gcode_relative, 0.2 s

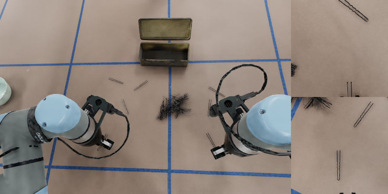R 262 -174 63, 0 0 -100, 40 -92 0, 16. L 288 223 13, 0 0 -100, -42 -91 0, 21. Camera 160 -4 706, 38 11 -92, 3 -99 -10

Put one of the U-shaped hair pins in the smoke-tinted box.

T1 G91 G1 X0.6 Y-0.8 Z0.2 A0.0 B-0.1 C-0.2 S15.2
T2 G91 G1 X0.0 Y0.0 Z0.0 A0.0 B0.0 C0.0 S21.4
